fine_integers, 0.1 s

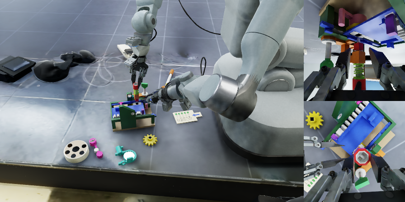R 428 -56 179, 15 20 -97, 82 -58 1, 27. L 390 -25 116, 65 -46 -60, 58 82 0, 32. Camera 368 863 873, -1 -76 -65, -100 2 0
42768,-5552,17915,-26726,-13888,-3395,2749,39030,-2511,11568,6805,21345,-3376,3229

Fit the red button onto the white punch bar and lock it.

42711,-5472,17927,-26708,-13895,-3408,4189,39042,-2515,11595,6798,21343,-3374,3145
